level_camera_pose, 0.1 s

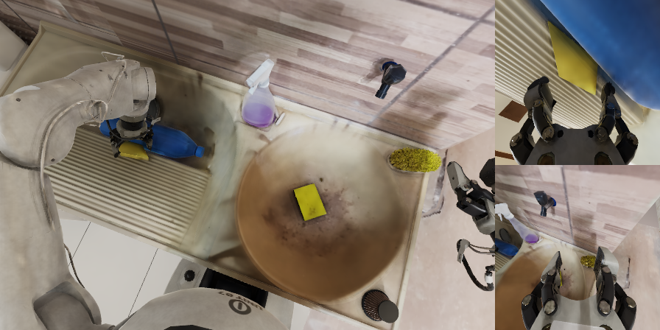R 379 437 114, -8 31 95, 100 -1 9, 63. L -353 784 254, -31 87 -39, 86 43 27, 89. Camera 705, 0 97 25, 100 0 0
R595609279492531595600499509063 L412696314469587461586543527089

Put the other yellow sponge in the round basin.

R595609279492531595600499509062 L411700311469587461586543527089
